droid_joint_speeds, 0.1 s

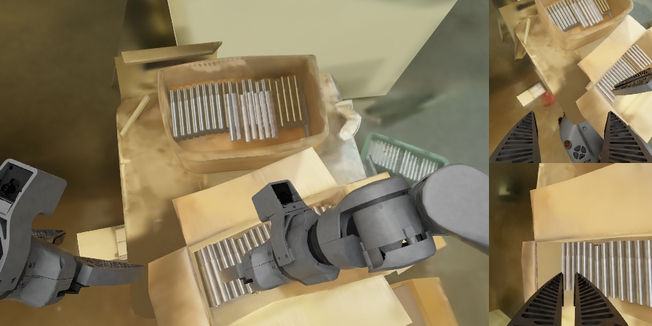R joints 14 -51 -84 -98 141 -51 -39, 416 -22 808, -6 46 -88, 22 -86 -47, 19. L joints -24 65 73 -110 -150 71 59, 450 160 936, 11 -24 -96, -46 -87 17, 119. Base. Camera 375 -14 1508, 31 -6 -95, -10 -99 3

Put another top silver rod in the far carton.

[-0.06, 0.05, -0.01, 0.04, -0.05, 0.02, 0.04, 0.85, 0.00, 0.00, 0.00, 0.00, 0.00, 0.00, 0.00, 0.01, 0.000, 0.000, 0.00]
